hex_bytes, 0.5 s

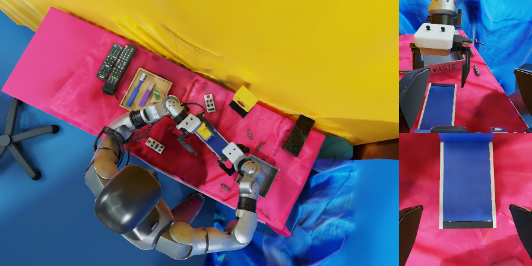R 107 1069 70, -42 80 43, 74 2 68, 82. L 17 948 94, 64 27 -72, -73 -7 -68, 82. Camera 1131, 0 99 14, 100 0 0

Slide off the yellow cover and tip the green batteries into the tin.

8008008008008008000005CB75584D7543C7819000
